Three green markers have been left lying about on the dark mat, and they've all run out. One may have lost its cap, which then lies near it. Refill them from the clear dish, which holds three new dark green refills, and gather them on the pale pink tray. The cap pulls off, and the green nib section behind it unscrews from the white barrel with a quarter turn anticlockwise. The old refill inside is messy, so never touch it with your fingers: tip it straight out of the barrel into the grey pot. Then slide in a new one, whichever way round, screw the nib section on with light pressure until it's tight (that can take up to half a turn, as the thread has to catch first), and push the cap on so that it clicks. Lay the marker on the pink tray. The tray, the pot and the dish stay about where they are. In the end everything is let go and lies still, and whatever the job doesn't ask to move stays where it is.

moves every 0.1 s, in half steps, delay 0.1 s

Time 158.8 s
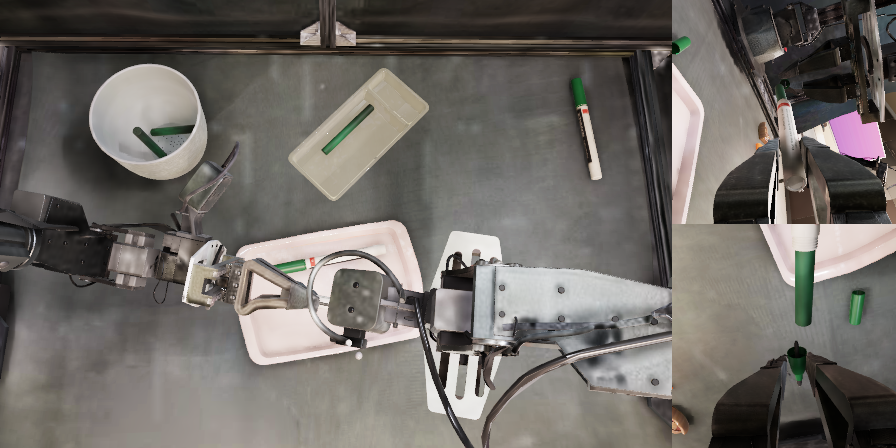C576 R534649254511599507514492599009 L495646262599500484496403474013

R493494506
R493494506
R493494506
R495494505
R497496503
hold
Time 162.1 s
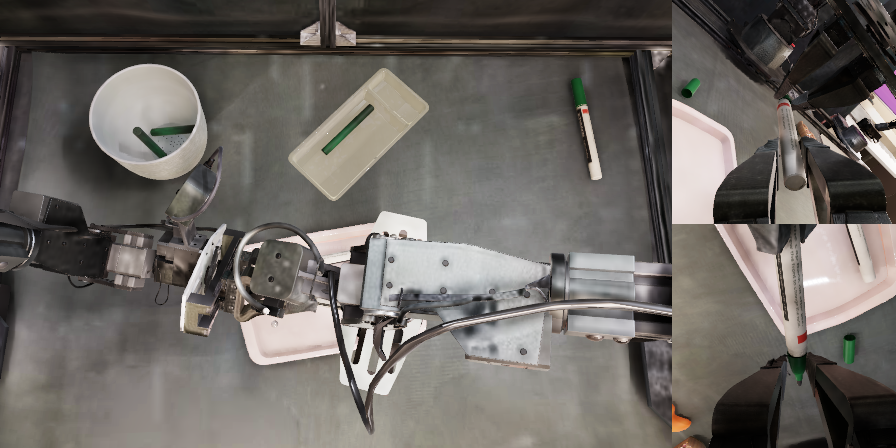C576 R517651259512599507521491597009 L495648262599499483485446417013

R489492497500500506491 L501496498613500476490
R493492498 L502494500612500476490
R497492497 L502494500612500476490
R498494499 L502496501613500476490
R497496497 L502498501613500476490
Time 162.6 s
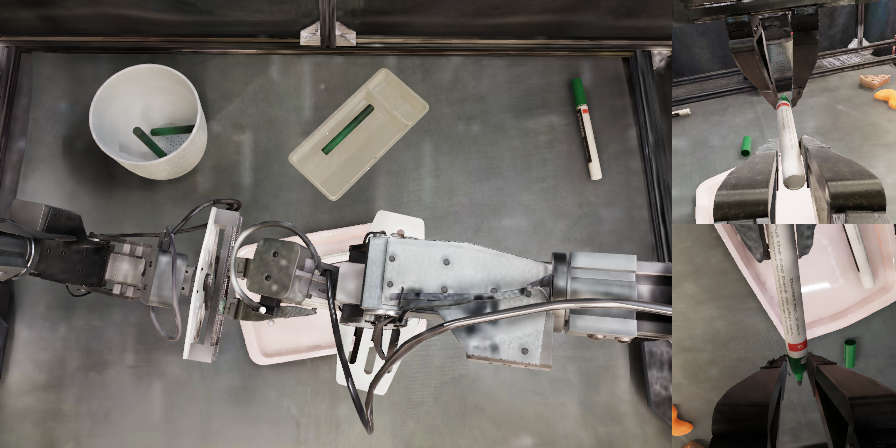C576 R516650259510599507521491597009 L495649263598498480482529406013

L503496503613500476490
L503498503612500476490
L503498503612500476490
L503498503612500476490
L505498503613500476490
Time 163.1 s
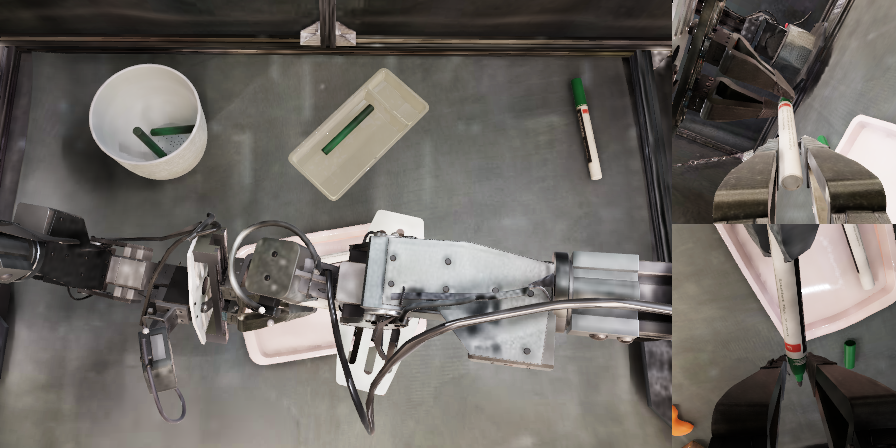C576 R516650259510599507521491597009 L495650264598500478493595469013

L505496505612500476490
L505498503568500485490
L507498504527500493490
L506498507
L506498507
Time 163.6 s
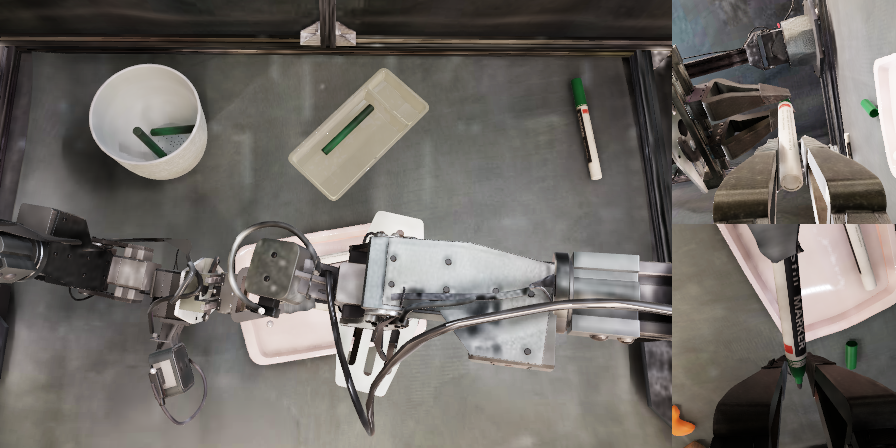C576 R516650258510599506521492597009 L495649265598502478502598518013

L506498507
L506498507
L505498505
L505498505
R504498501 L505498505
R508498500 L505498505
R510500498 L505498505
R514500497 L505500505
R512502497 L503502505
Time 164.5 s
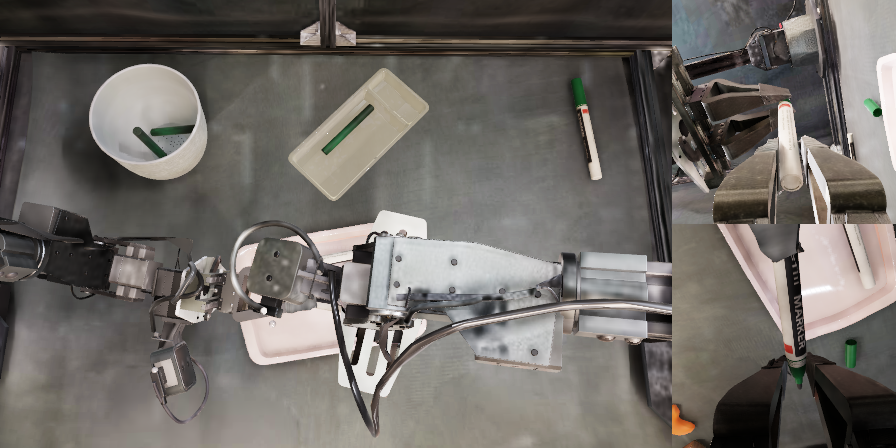C576 R517649258509599507521492597009 L496648265598501478504598519013

R509502496 L501502506
R509504496 L499502504
R508504498 L499502504
R508506498 L499502504
R508504498 L499502504
R506504499
R506504499
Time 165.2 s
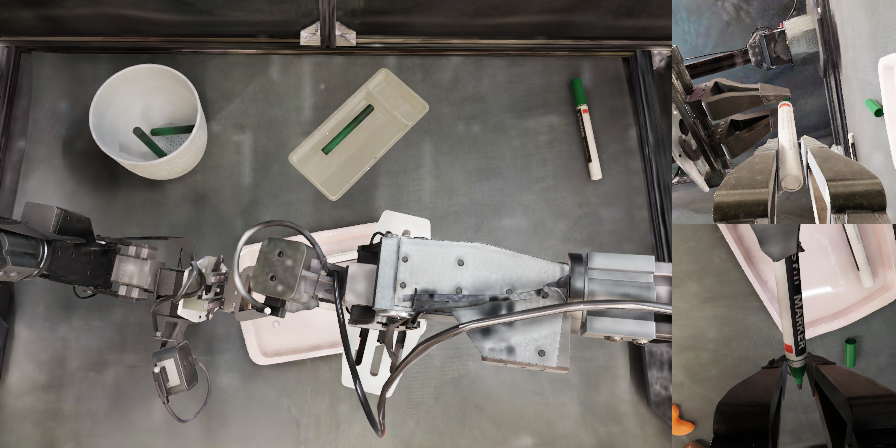C576 R517649258508599507521492597009 L496649265598501478503598518013

R506504499 L499502504
R505504497
R504502499
R504502499
R504502499500500498518
R504502499500500498518
R504502499500500498514
L500500494
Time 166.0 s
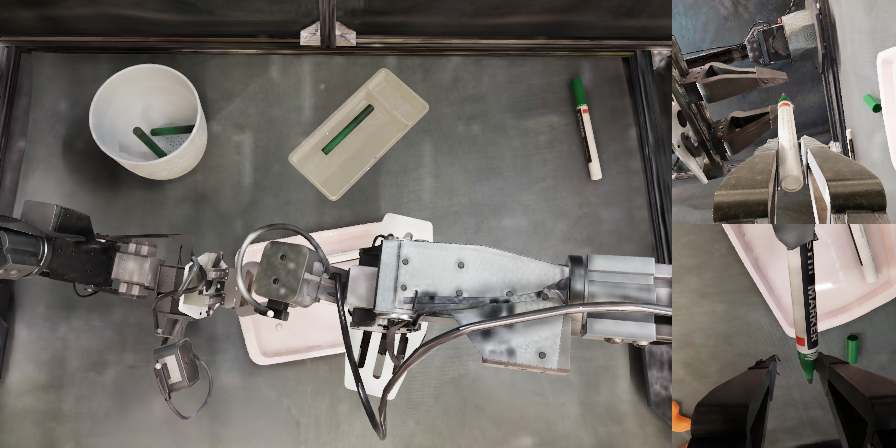C576 R518649258510599506521492597025 L496649266598501479503598518013

L500498492
R497500503 L498500492
L498500492
R511476503 L498500492
R526450504 L500500494
R545444515501498504500 L499498496
R557456531 L499500496
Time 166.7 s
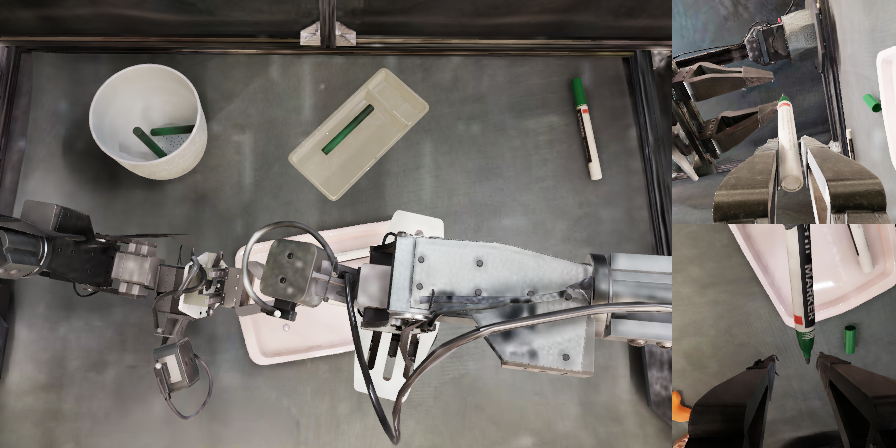C576 R523642258508599506520492598025 L496649266598501479503598518013

R562492542501498504500 L499498496456500507490
R562520548 L500500498411498516490
R554548542501498504500 L499500496386498523490
R544564536 L500498494382500522490
R538572530501496504500 L499494496427500512490
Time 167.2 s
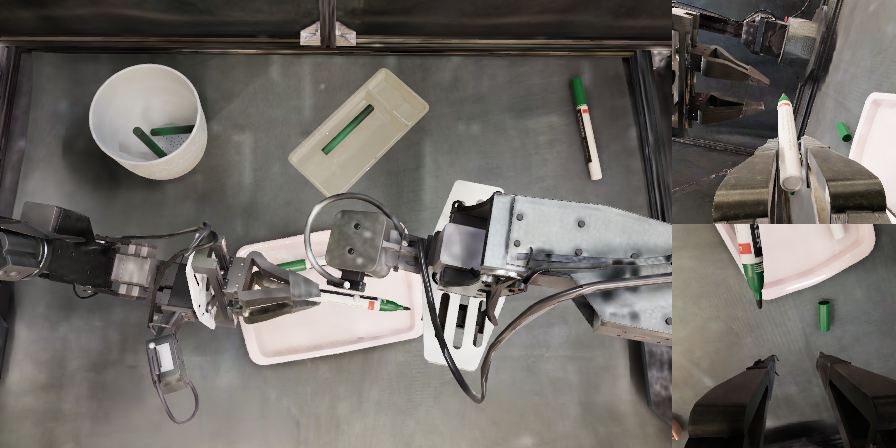C576 R534648265505600507517492598025 L496650265598499480491586450013

R536576528500496502500 L499492496472500505490
R522550523 L499490496
R521546519500498502500 L499492496
R523550519 L499494496
R523552519500498500500 L501492496
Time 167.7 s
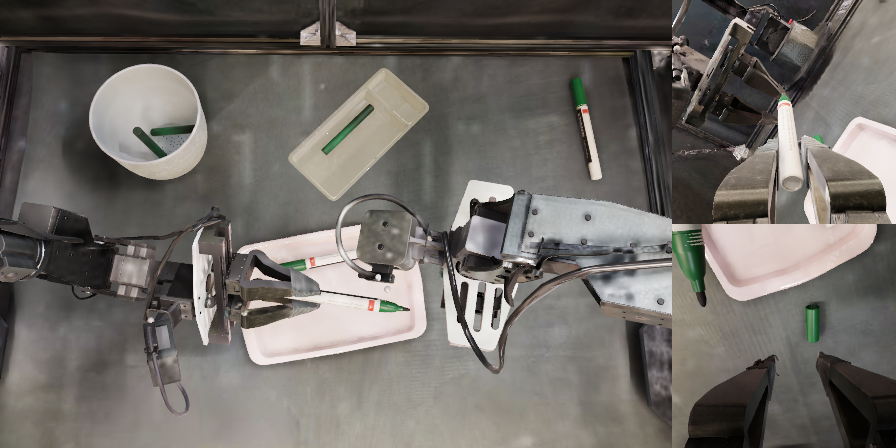C576 R538658269502600508514492599025 L496650265598499480490583444013

R516536515 L501494496
R516534513 L500496498
R517536510500498498500
R517536512
R515532511
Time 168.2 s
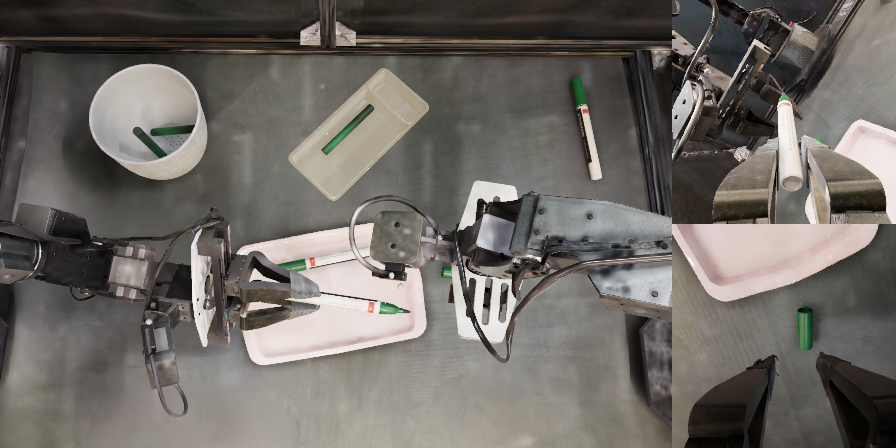C576 R541664271500600509512491599025 L496649264598498480490583445013

R515530511
R515528509
R515528509
R515528509499500496500
R513524509
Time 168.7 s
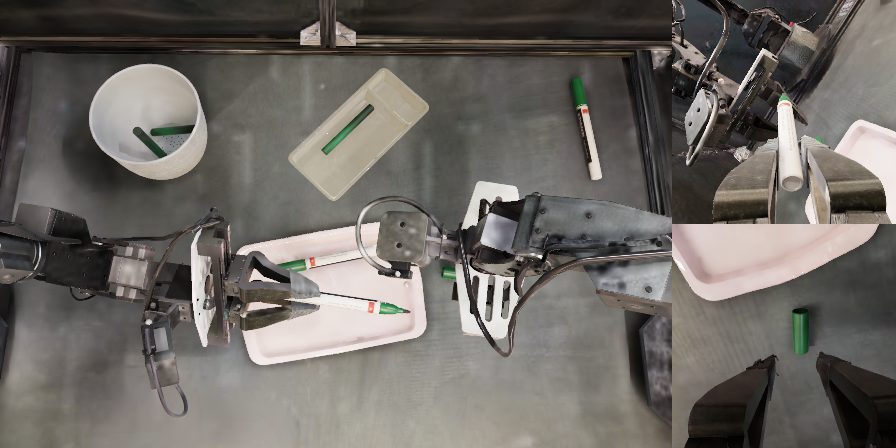C576 R542667272499600509512491599025 L496649264598498480490583445013

R510520508
R510516506
R509514504
R509514504
R509514504
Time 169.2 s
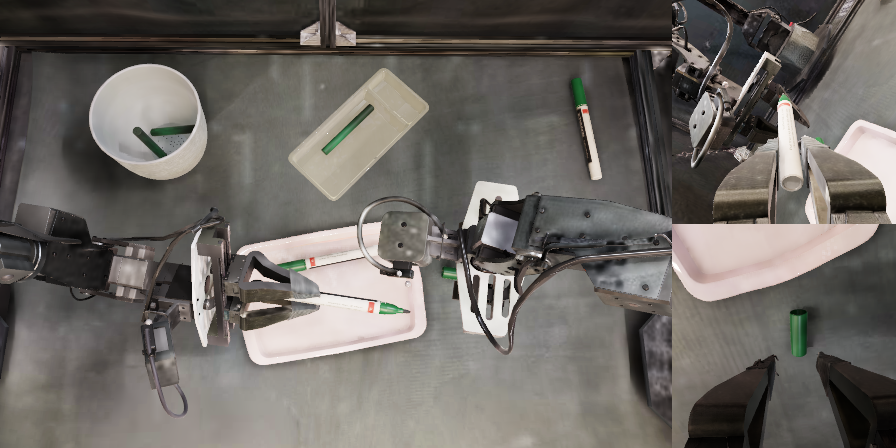C576 R542668272500600509512491599025 L496649264598498480490583445013

R507510504
R504506501
hold
hold
hold
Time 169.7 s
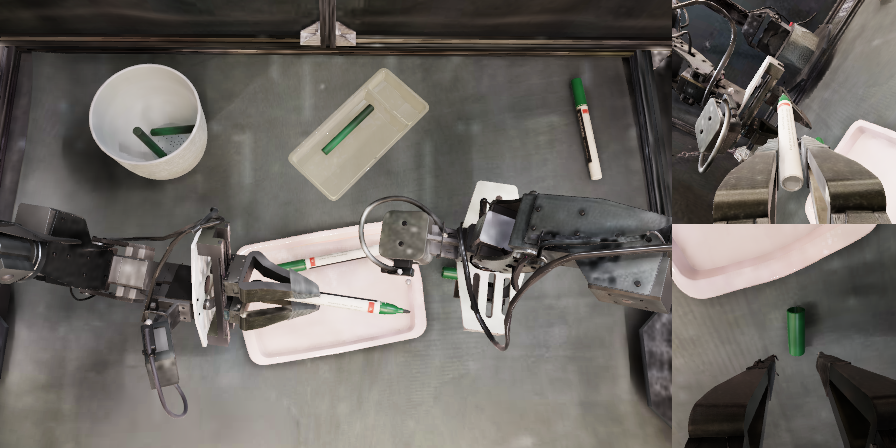C576 R543669272501600508512491599025 L496649264598498480490583445013

hold
R495522503500498500500
R487544505500494500500
R489548505
R493540504
R496528501
R500522500
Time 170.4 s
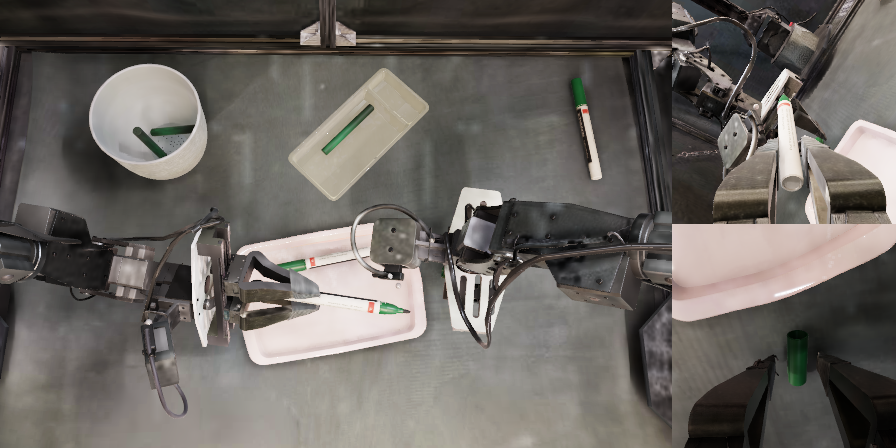C576 R541678273501600509510491599025 L496649264598498480490583445013

R500510500
hold
R500504500500500500474
R500504500500500500474
R500504502500500500486
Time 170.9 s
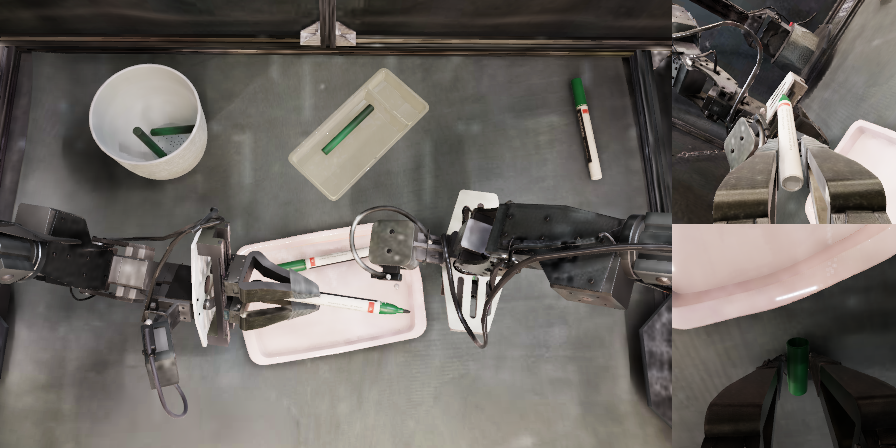C576 R541679273501600508510492599014 L496649264598498480490583445013

R500502500500500500486
R500502502500500500486
R500472498
R499442496
R492418485
R482408476
R478412460503502503490
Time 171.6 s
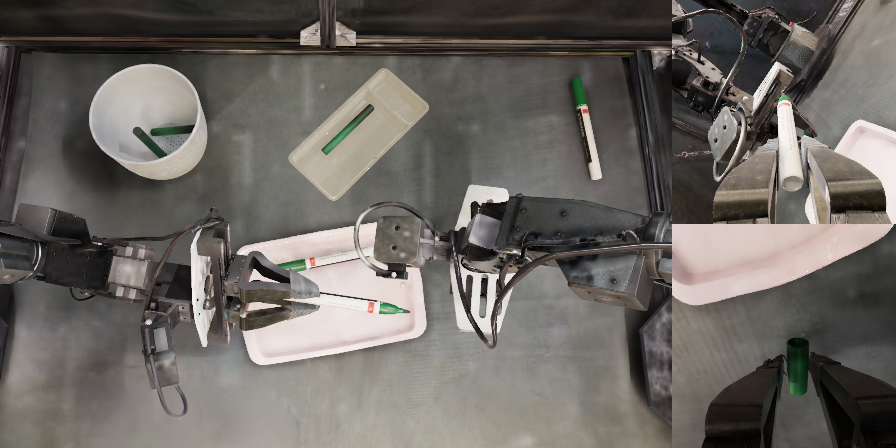C576 R542668271503600508511492599014 L496649264598498480490583445013

R475416449
R474418445
R474418445500500502490
R461424452
R448430457
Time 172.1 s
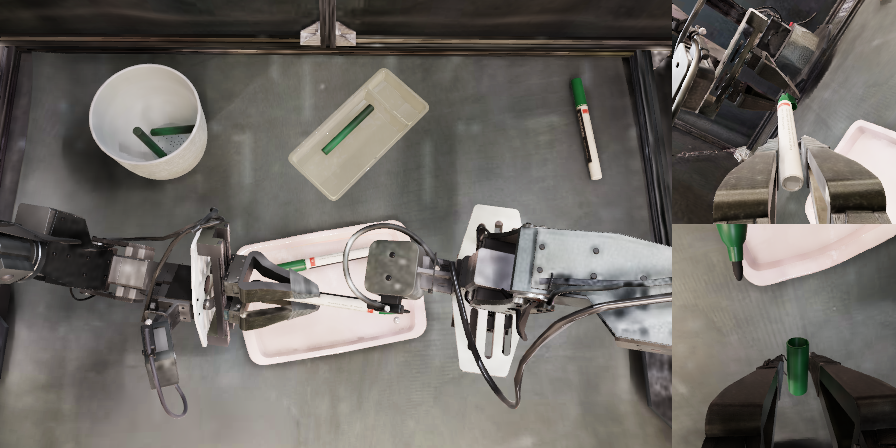C576 R539654261505600508511491599014 L496649264598498480490583445013

R446452474
R453474487
R462488497
R468490496
R472490497
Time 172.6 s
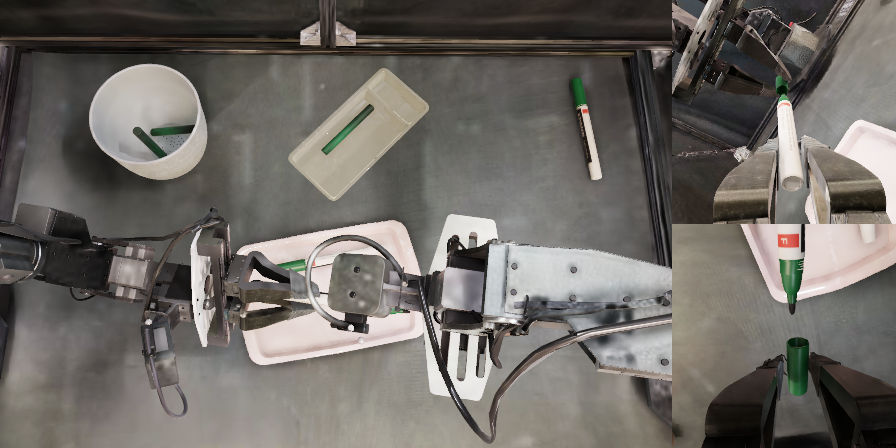C576 R530649258504600508511491599014 L496649264598498480490583445013

R472490495
R474492494
R474492496
R480492495
R483488496
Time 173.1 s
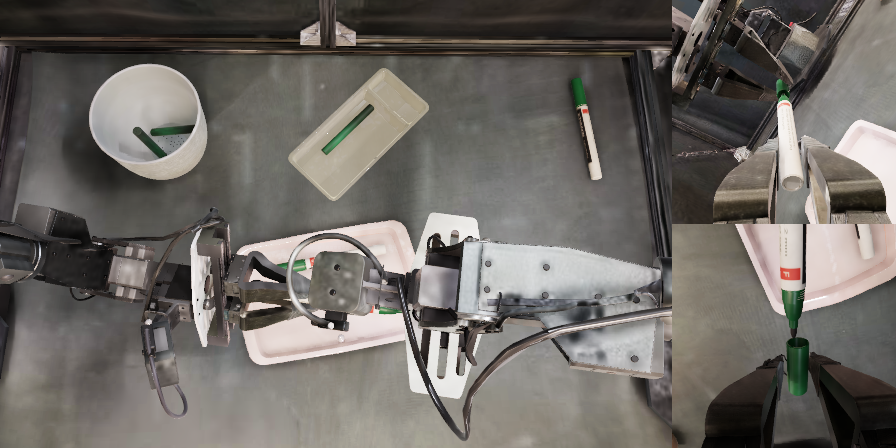C576 R527650259504600508511491599014 L496649264598498480490583445013

R488490495
R488488495
R490490494
R490490494
R495492495
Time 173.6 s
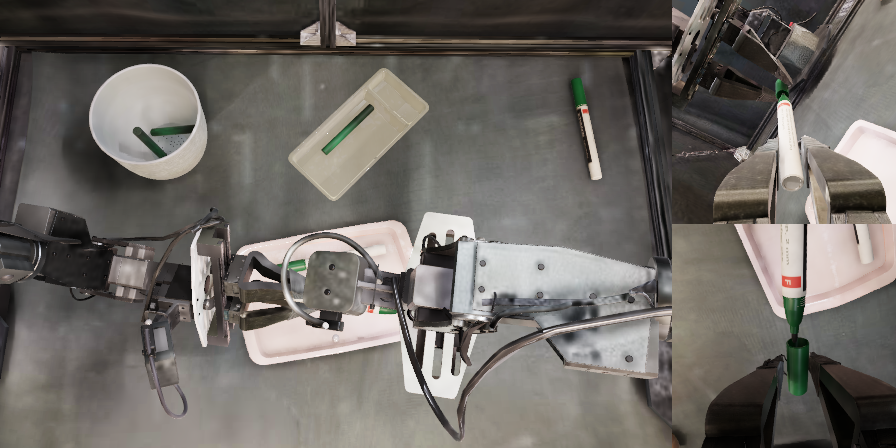C576 R526649258503600508511491599014 L496649264598498480490583445013

R497496497
R498496499
R498496499
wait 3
R494498501500508500490
R488500501500514500490
R484502502500518500490
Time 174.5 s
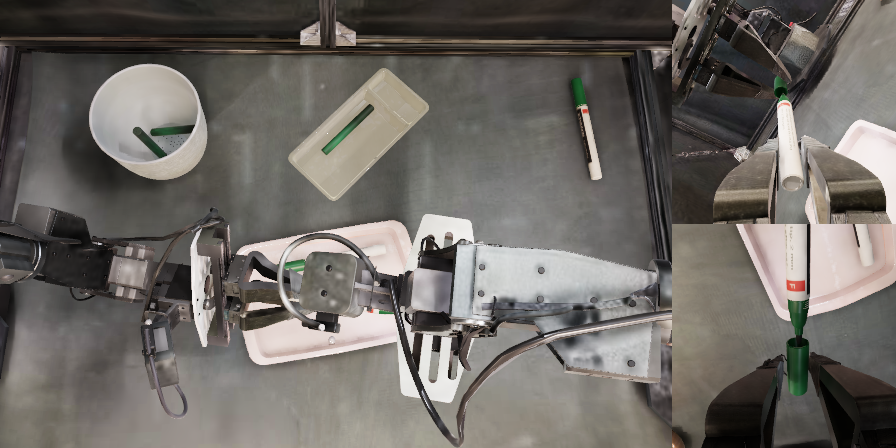C576 R525648258503600508517491598014 L496649264598499480490583445013

R484506502500512498490
R484506502
R481504505
R476504504
R474500504 L504496501
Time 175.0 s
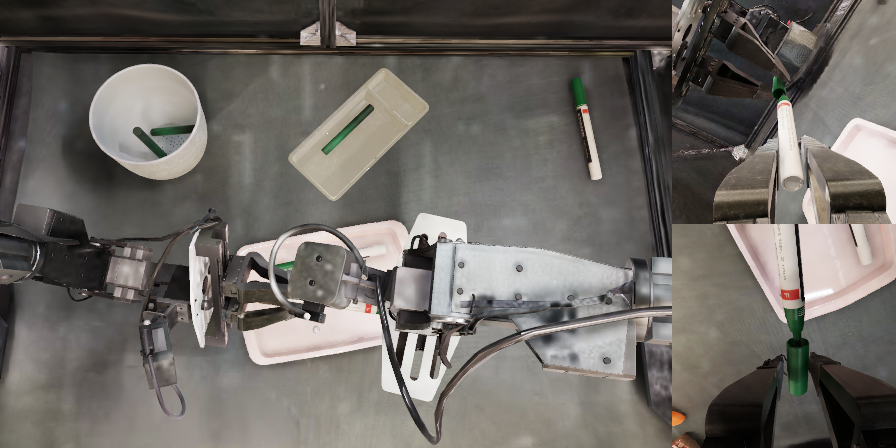C576 R524649258506600507520491598014 L495650264598500480489582444013

R471500507 L506494500
R467498508502494508490 L506494500
R500500500500500500490 L506494499
R500500500 L508492500
L508490500
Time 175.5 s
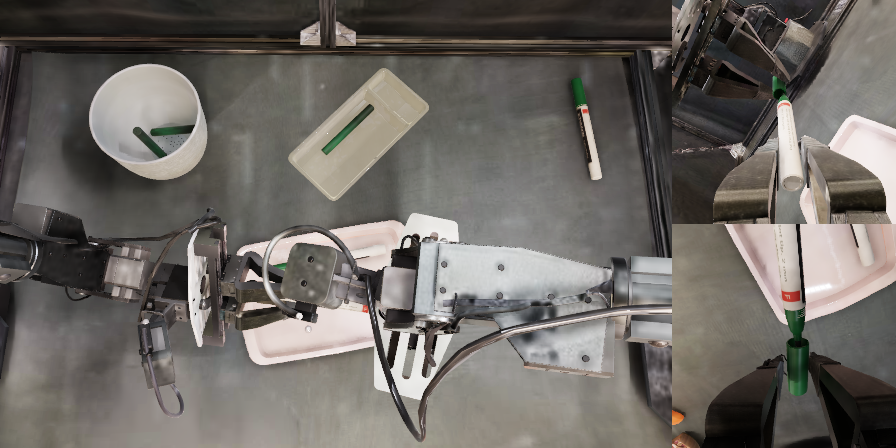C576 R523649258509599507520491598014 L494651264598500480488582444013

L508490500
L508490500
R496498501 L506492500
L506494499
R494498501 L506494499
R504498501 L505494497
R514498499 L506494499
R522496499500490508490 L506494499
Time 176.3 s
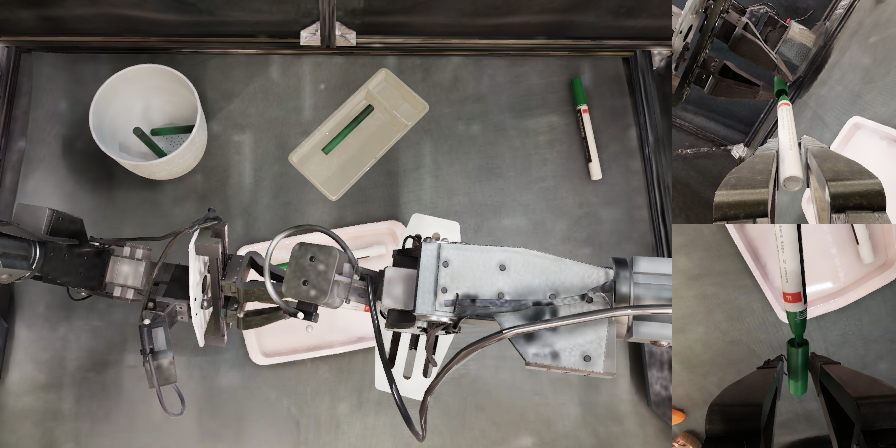C576 R524649258508599507521491597014 L495650264598499480489582444013

R528496497501484512490
R529496501501482512490 L497502503
R525498500502488508490 L497502505
R513504501500494502490 L497504505
R501506504 L496504501
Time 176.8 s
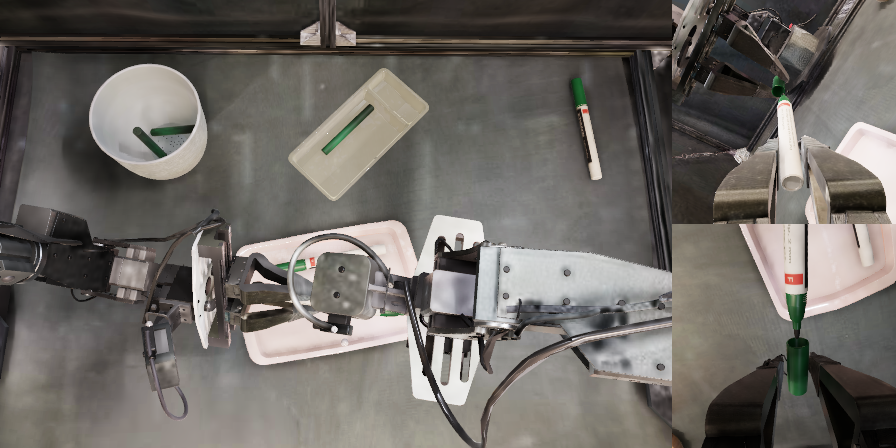C576 R527647258498600509512492599014 L496649264598498479490583445013

R495508505 L497504503
R491506506 L497502503
R493508504 L497502503
R499508504
R503508503
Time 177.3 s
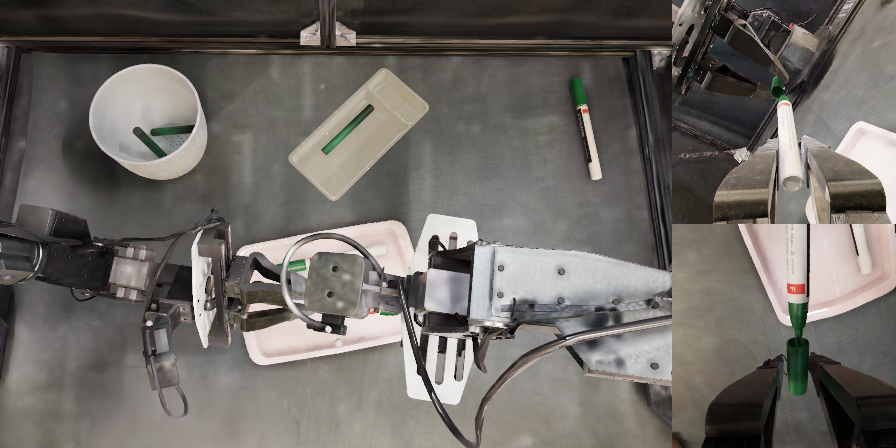C576 R525647258498600509512492599014 L496649264598498480490583445013

R503508503
R503508503
R503508503
R503506503
R503504503
R503502503
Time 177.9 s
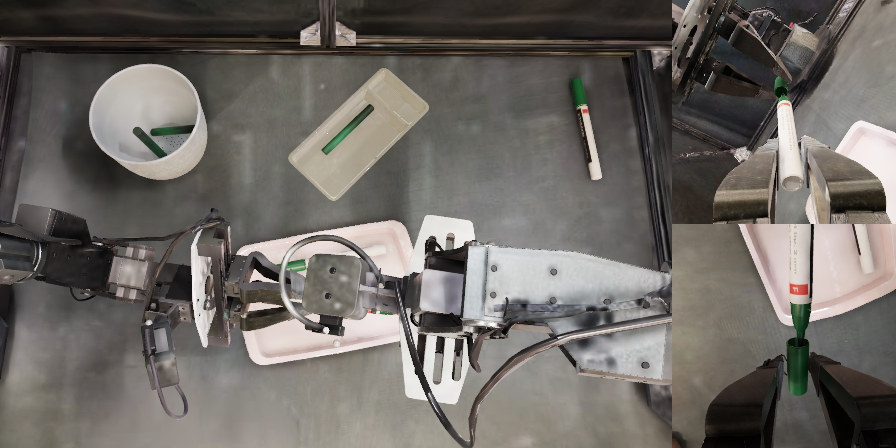C576 R525648258499600508511492599014 L496649264598498480490583445013

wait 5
R502504500
R502508500
R502508500
R504508499
R504508499
R504506499
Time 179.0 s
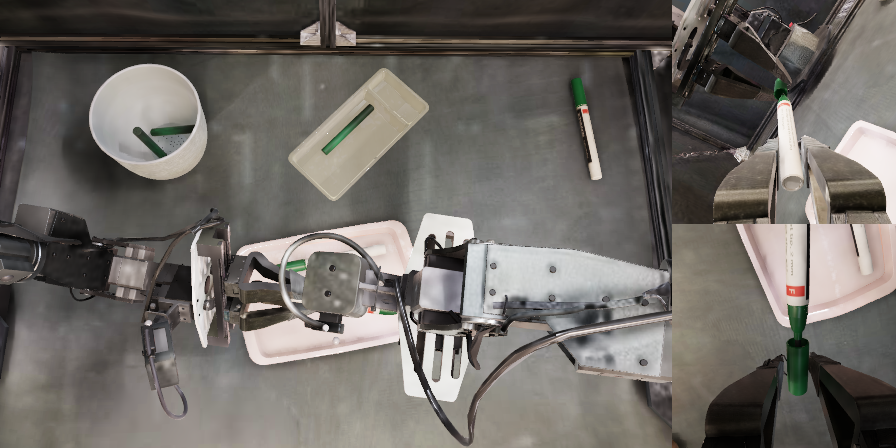C576 R525648258499600508512492599014 L496649264598498480490583445013

R504506499
R502504500
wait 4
R494500500500502500490
R488500501500506500490
R482496502500508502490
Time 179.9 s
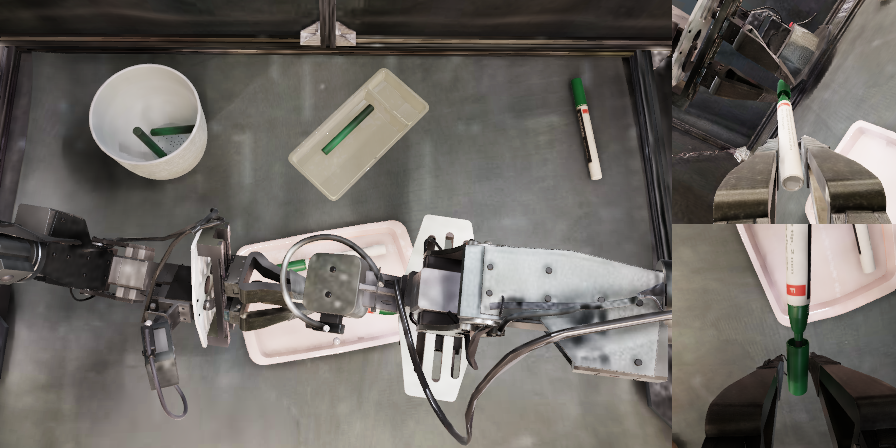C576 R525650258500600508512492599014 L496649264598498480490583445013

R484492502500506502490
R482492502
R480494501
R482494501
R480492501
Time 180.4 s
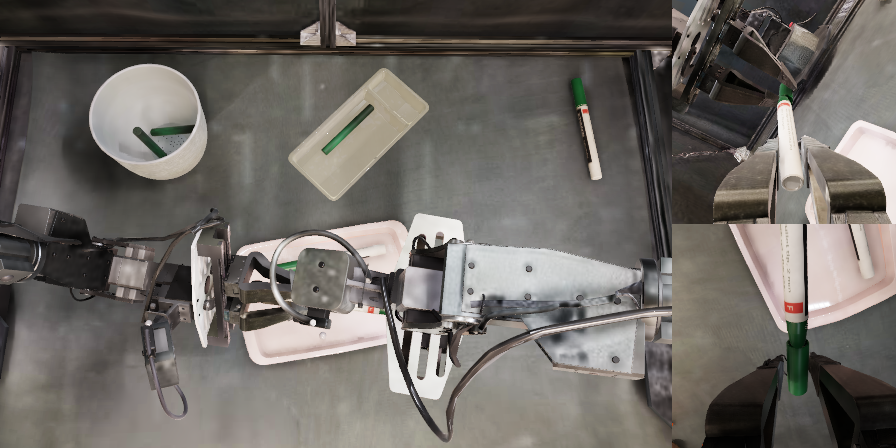C576 R522650259501600508515492599014 L496649264598498480490583445013

R478492503
R482492502
R482492502500498502490
R478492503501496504490
R478490503501496506490
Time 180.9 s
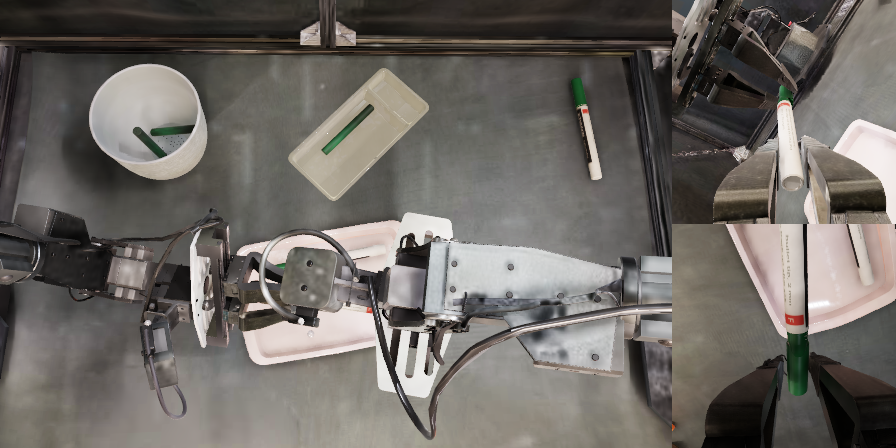C576 R521651259502600508514492599014 L495650264598499480489582444013

R476490504501494506490 L503498497
R470486505500494506490 L504498499
R470486505500496508490 L504498499
R472486503500498508490 L505496497
R473484501501498510490 L507496494
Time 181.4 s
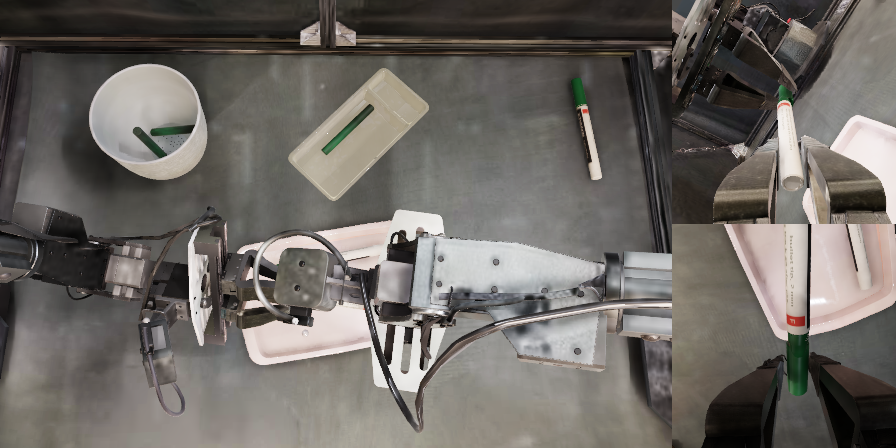C576 R521651260504600508511492599014 L495650265598500480489582444013

R473484501501498510490 L507494494
R473484501501498510490 L507494494
R473484501501500510490 L507494494
R473484501501500510490 L507494494
R475484500501500510490 L507494494
R475484500501500510490 L507494494
R475484500501500510490 L507494494
R473484501501500512490 L507494494
R483484498501500510490 L507494494
R493482498501500510490 L507494494
R501482496501500510490 L507494494
R507480496501500510490 L507494494
